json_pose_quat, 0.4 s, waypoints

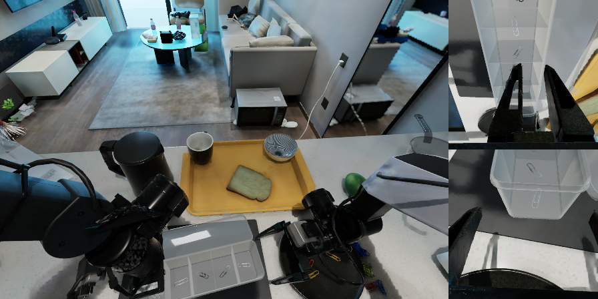R 303 -74 47, -20 90 -38, 98 22 -1, 95. L 268 158 132, 8 -7 -99, 97 23 6, 19. Camera 170 37 573, 68 -1 -74, 0 -100 0
{"right": {"position": [0.303, -0.074, 0.047], "rotation": [0.434, -0.522, -0.648, -0.345], "gripper": 0.095}, "left": {"position": [0.268, 0.158, 0.132], "rotation": [0.053, 0.621, 0.782, -0.004], "gripper": 0.019}}

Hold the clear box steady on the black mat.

{"right": {"rotation": [0.435, -0.522, -0.648, -0.345]}, "left": {"position": [0.258, 0.135, 0.098], "rotation": [0.001, 0.576, 0.817, -0.002], "gripper": 0.018}}
